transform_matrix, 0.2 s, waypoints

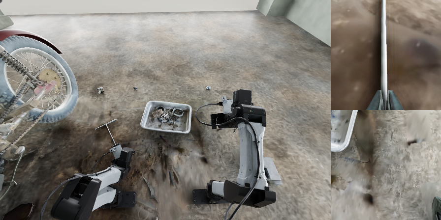R 276 -294 310, 46 0 -89, 3 -100 1, 98. L 243 276 14, 65 40 -64, 52 -85 -1, 7. Camera -101 -7 892, 62 -2 -78, -3 -100 -1
right matrix: 0.887 0.028 0.461 0.276 0.031 -1.000 0.000 -0.294 0.461 0.014 -0.887 0.310; gripper: 0.098
left matrix: 0.555 0.519 0.650 0.243 0.329 -0.855 0.402 0.276 0.764 -0.009 -0.645 0.014; gripper: 0.007

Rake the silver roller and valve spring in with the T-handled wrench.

right matrix: 0.887 0.028 0.462 0.276 0.031 -1.000 0.000 -0.294 0.461 0.014 -0.887 0.310
left matrix: 0.559 0.512 0.652 0.253 0.328 -0.859 0.393 0.276 0.762 -0.006 -0.648 0.034; gripper: 0.000
